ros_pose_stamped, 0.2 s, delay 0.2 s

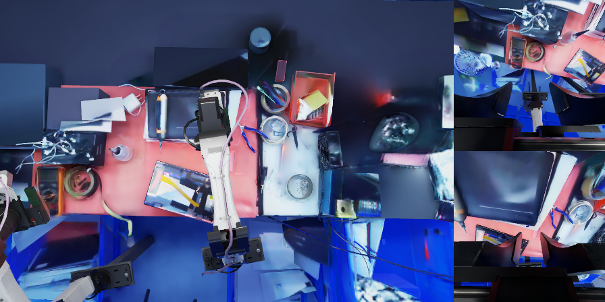R 407 -249 147, 33 -5 -94, -2 -100 5, 42. L 280 275 306, 47 1 -88, 2 -100 0, 87. Camera 269 -254 1273, 7 -1 -100, -18 -98 0
right_pose: {position: {x: 0.4072, y: -0.2486, z: 0.1468}, orientation: {x: 0.985, y: -0.007, z: 0.170, w: 0.026}}
right_gripper: {position: 0.0422}
left_pose: {position: {x: 0.2795, y: 0.2754, z: 0.3056}, orientation: {x: -0.970, y: -0.009, z: -0.244, w: 0.001}}
left_gripper: {position: 0.0870}

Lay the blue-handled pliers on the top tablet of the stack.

right_pose: {position: {x: 0.3783, y: -0.3344, z: 0.1128}, orientation: {x: 0.982, y: 0.119, z: 0.149, w: -0.016}}
right_gripper: {position: 0.0316}
left_pose: {position: {x: 0.2795, y: 0.2754, z: 0.3057}, orientation: {x: -0.970, y: -0.009, z: -0.244, w: 0.001}}
